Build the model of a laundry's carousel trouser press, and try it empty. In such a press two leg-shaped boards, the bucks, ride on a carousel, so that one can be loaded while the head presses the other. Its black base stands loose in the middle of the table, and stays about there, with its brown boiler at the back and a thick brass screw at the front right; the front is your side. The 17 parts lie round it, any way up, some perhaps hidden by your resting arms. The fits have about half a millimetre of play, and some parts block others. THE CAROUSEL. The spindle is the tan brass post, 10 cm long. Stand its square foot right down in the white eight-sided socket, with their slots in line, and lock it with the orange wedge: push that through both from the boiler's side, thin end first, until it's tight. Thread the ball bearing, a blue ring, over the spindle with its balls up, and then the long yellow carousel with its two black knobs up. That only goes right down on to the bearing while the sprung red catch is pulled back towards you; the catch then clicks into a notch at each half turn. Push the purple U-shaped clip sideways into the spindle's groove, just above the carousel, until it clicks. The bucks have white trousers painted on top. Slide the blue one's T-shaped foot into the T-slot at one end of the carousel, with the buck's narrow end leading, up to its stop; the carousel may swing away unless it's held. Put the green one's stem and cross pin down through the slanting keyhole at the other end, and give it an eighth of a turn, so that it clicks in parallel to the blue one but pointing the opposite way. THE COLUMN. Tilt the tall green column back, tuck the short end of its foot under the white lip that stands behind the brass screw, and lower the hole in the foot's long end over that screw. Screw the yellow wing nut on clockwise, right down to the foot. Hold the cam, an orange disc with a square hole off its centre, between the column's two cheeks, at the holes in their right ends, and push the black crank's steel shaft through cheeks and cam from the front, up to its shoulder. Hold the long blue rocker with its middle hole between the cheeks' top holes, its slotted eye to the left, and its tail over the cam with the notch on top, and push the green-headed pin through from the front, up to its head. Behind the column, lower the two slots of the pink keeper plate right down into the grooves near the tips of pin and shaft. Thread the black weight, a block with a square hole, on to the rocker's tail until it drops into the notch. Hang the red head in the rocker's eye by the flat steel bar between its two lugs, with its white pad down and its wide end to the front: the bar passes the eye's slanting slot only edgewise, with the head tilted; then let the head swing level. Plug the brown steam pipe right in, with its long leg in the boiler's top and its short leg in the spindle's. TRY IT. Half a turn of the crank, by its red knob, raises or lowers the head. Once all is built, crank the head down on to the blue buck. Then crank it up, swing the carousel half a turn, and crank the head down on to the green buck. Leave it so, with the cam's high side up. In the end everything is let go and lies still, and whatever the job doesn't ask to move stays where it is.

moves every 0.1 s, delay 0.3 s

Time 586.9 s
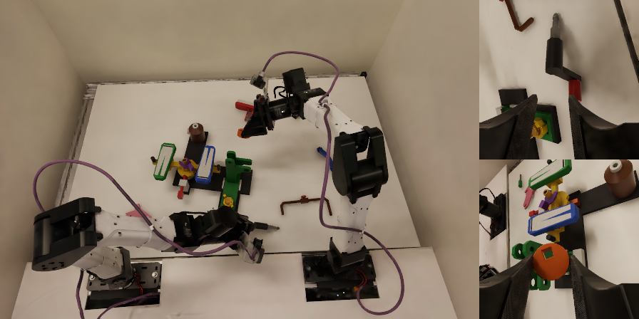C560 R499694384406534496520563575040 L501723321571567524471558424036

R538540457448511490490 L514487494501505493500
R535529452447509492490 L513488494501504494500
R533520448446508495490 L512489494500504494500
R522501455455504498490 L510490495500503495500
R511485464464501501490 L508492496500502496500
